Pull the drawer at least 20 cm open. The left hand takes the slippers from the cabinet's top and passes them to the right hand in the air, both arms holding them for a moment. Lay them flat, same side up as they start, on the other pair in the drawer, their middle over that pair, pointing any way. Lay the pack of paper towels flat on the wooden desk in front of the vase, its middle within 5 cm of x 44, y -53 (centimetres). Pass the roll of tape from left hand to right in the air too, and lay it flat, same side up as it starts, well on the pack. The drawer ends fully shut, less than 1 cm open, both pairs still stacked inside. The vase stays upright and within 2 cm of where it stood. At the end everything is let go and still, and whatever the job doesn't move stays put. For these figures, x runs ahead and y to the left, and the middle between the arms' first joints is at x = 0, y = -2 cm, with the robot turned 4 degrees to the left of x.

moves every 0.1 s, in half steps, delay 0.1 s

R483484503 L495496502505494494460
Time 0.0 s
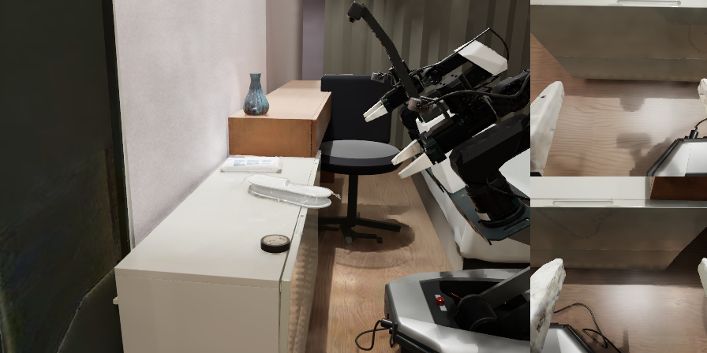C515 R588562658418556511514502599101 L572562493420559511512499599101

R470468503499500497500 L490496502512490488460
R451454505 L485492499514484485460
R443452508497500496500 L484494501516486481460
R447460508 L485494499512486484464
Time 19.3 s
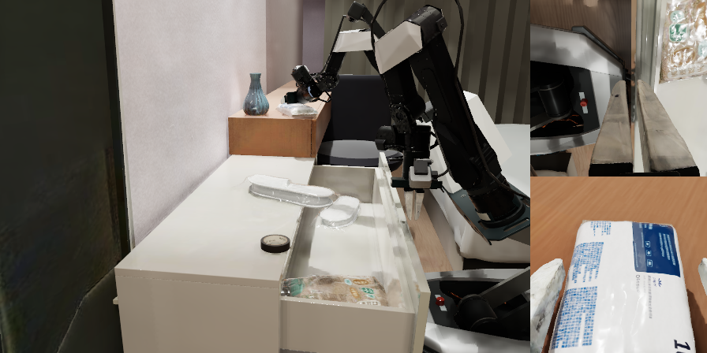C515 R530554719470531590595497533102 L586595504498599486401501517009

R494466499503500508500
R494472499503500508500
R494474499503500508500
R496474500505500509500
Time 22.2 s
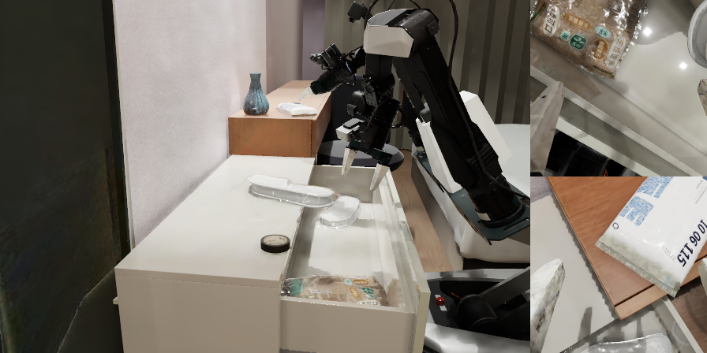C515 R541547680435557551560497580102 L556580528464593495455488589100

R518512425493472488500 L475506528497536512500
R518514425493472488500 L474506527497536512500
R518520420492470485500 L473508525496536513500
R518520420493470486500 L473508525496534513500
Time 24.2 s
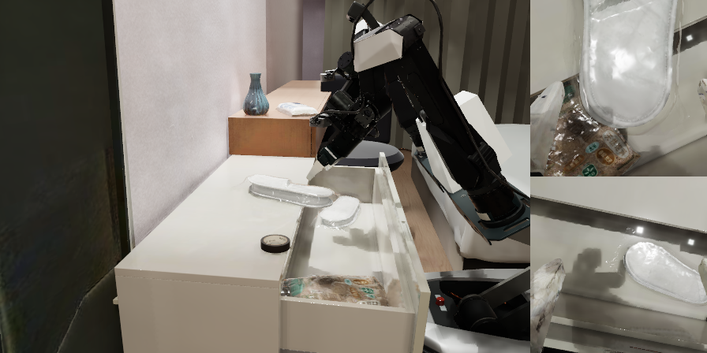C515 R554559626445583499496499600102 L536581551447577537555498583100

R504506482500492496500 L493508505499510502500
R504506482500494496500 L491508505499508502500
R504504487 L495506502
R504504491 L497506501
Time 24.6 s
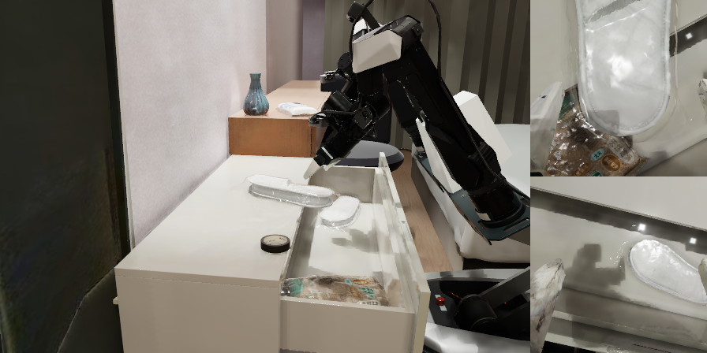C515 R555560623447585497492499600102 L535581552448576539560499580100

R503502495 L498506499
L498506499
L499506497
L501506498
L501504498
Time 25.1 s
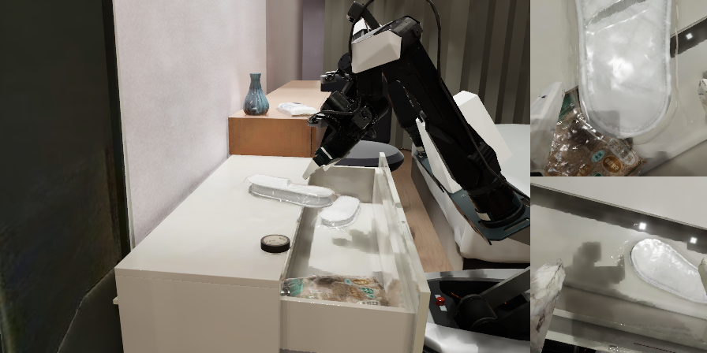C515 R555560623447585496492499600102 L534582552448576539560500580100

hold
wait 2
L491522505
L482542509
L480556510
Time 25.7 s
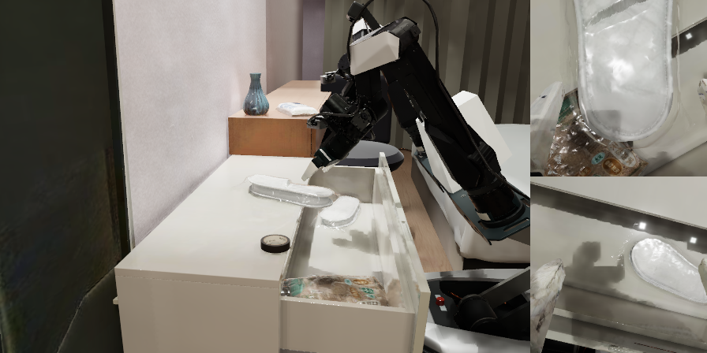C515 R555560623447585496492499600102 L533585553448576540560499580100

L482552509
L486542507
L489534504
L492526503
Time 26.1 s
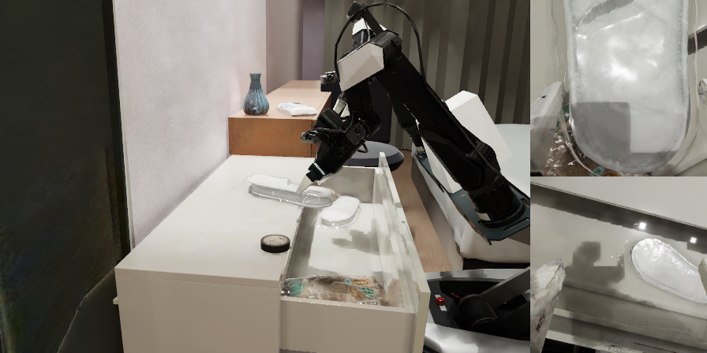C515 R555560623447585496492499600102 L530594555449576539560500580100

L494522504
L496516503
L496512503
L496512503
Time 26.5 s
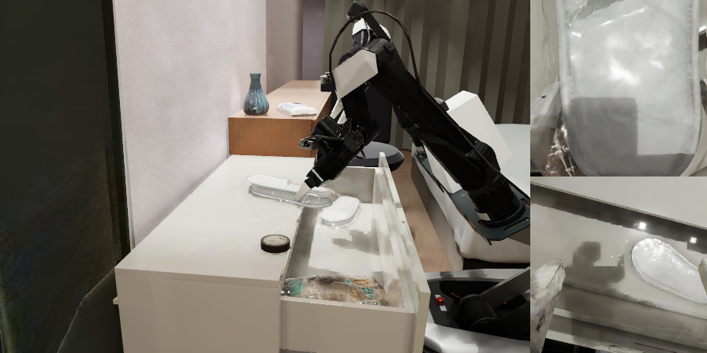C515 R555560623447585496492499600102 L530597555449576539560500580100

L495514502
L495516502
L496510503
L497504501
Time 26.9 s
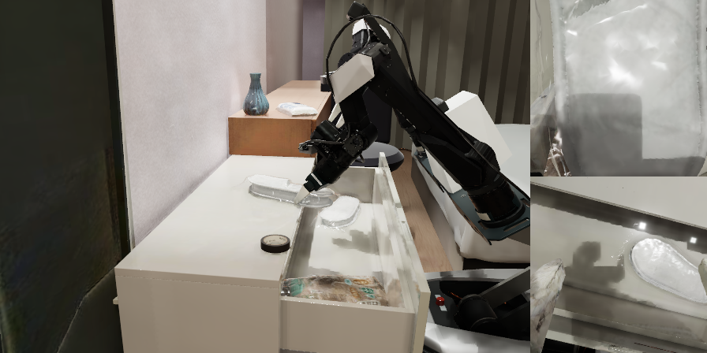C515 R555560623447585496492499600102 L529600556449577539560500580100

hold
hold
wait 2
L499498502499498502460
L499498502500498500460
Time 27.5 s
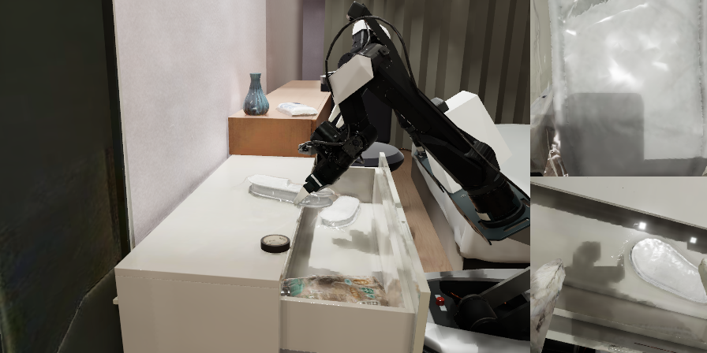C515 R555560623447585496492499600102 L529600556448576539560500580088

L501498503500500500460
L502500501500500500460
L503500499500500500460
L501500498500500500460
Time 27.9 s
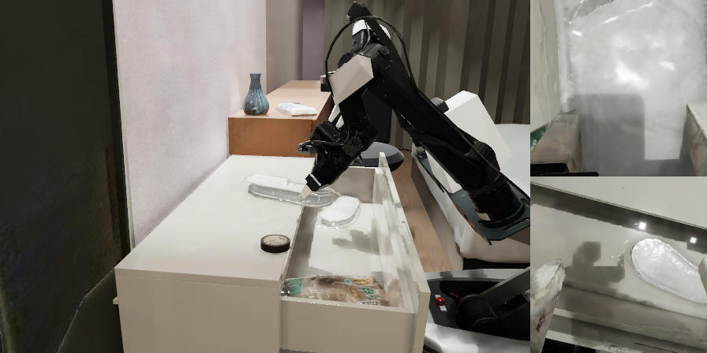C515 R555560623447585496492499600102 L528600556448576539560500580062

L500500500500500500460
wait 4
R499500497500490500500 L500478500
R497500492501482498500 L500456500
R495498487501476498500 L505434504500508500490
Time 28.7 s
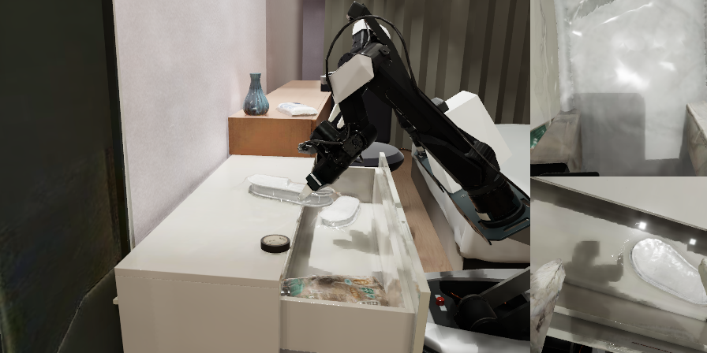C515 R555560621448585494486499599102 L529599555449577538560500580062

R493498486502470496500 L504420511504516502490
R493496483502468496500 L508438515505526504490
R492496485501468498500 L514464518505532503490
R493498486502466496500 L519486516502534501490
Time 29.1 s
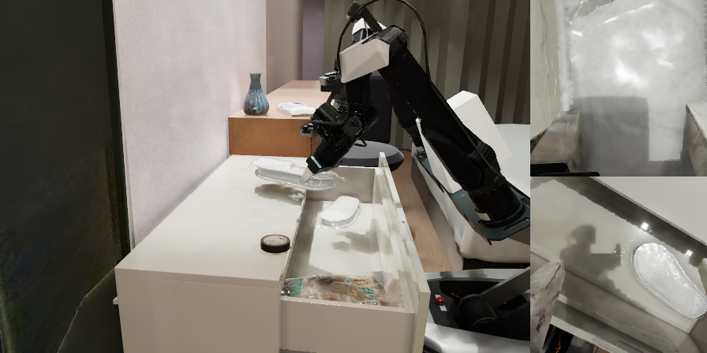C515 R555560617453587483463498593102 L531588557454576545570500571062

R493498488502468496500 L517492510500534500490
R492498485502468496500 L514490509500532500490
R493498486504466497500 L511488510502530501490
R494500484504466495500 L515488511502532501490
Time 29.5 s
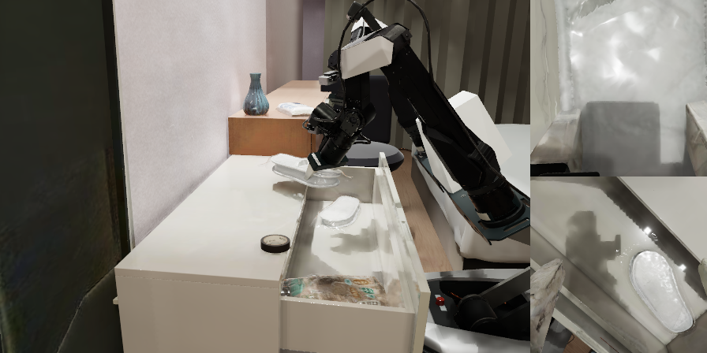C515 R554559613462588472438498578102 L537587560469577556587500549061

R494500484504466495500 L515490511499532502490
R493502483504466495500 L513488511499532502490
R493504483502466496500 L513488511502532501490
R492508480502466496500 L513488511502532501490
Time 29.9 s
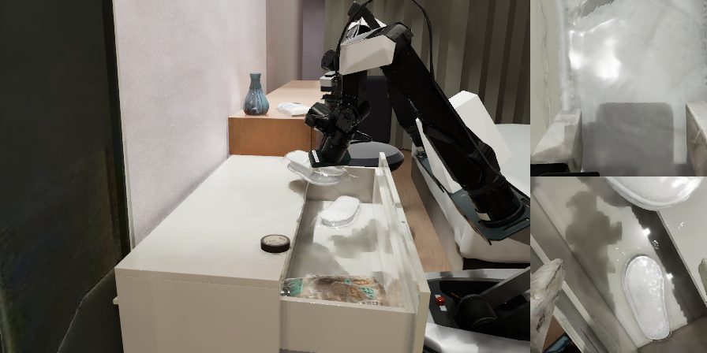C515 R554559610472590466422499562102 L540586563482577561596500529061

R492514479504466497500 L513490511502532501490
R492524474504466497500 L515490511502532501490
R493528472503466499500 L515494511500532500490
R494520484503480499500 L507496508500520500490
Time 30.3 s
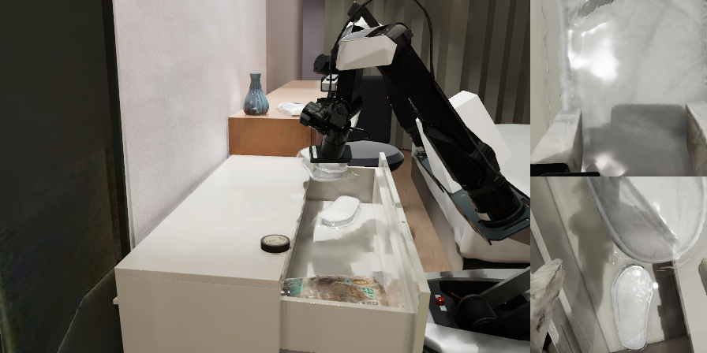C515 R553563604483590461407499537102 L544584565497576565600501502061

R495518487501486498500 L504498506501514498490
R498518486501484498500 L506498505501514498490
R495518487500486500500 L506498505500514500490
R496518489500488500500 L505498503500512500490
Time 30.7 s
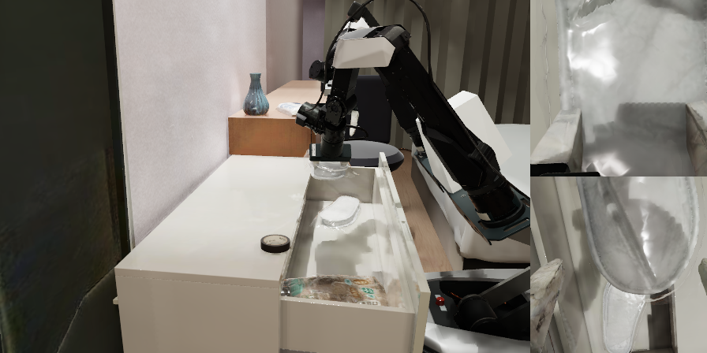C515 R553565602488591459404499528102 L545583566503576565600501494061

R496512494500492500500 L505498504500508500490
R495510493500492500500 L505498504500508500490
R495510491500492500500 L505498504500510500490
R495512491500490500500 L507498503501510498490
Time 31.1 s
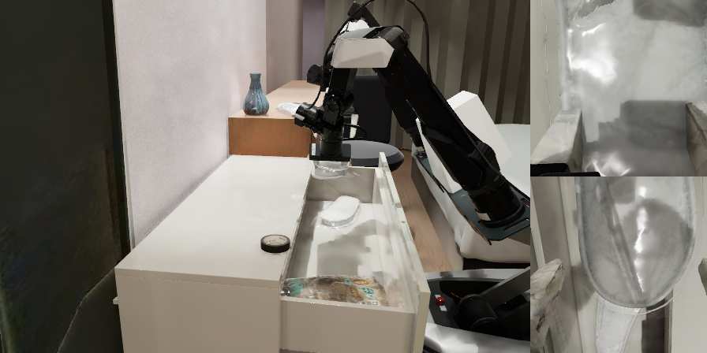C515 R552568600491591459402499520102 L546583566508577564599501487061

R497510492500492500500 L505498504501506498490
R497506496
hold
hold
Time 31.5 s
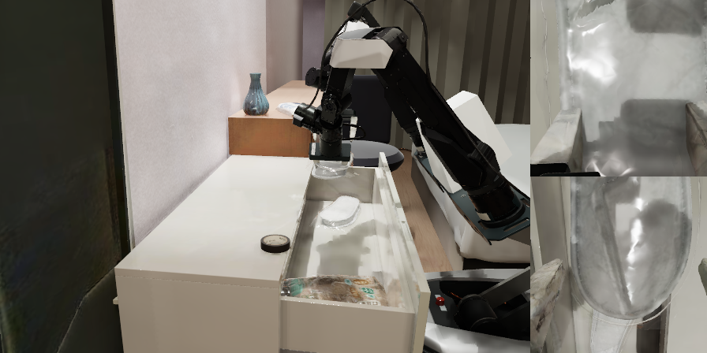C515 R552569598492591458401500517102 L546583566510577564599500485061

hold
R496524494
R494546484
R498560481
R503556484
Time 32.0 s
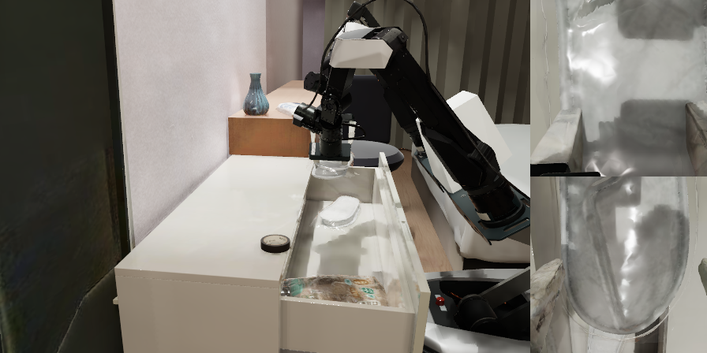C515 R551575596492590458401499517102 L547583567510576564599500484061

R503538490
R501530494
R498526495
R500526496
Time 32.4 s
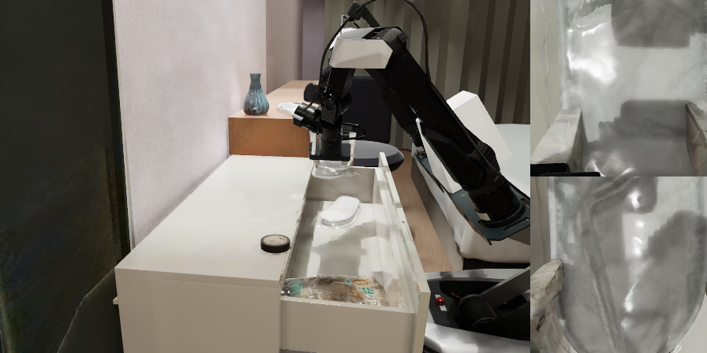C515 R550581594492590458401499517102 L547583567510576564599500484061

R502520496
R502516496
R501516498
R499518497
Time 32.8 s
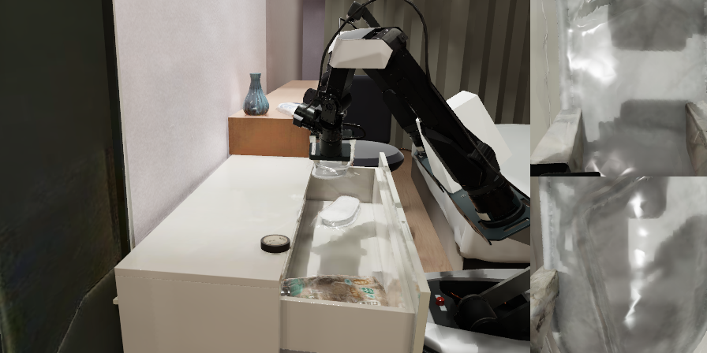C515 R551584593492590458401499517102 L547583567510576564599500484061

R499518497
R498514499
R500510500
R499504502
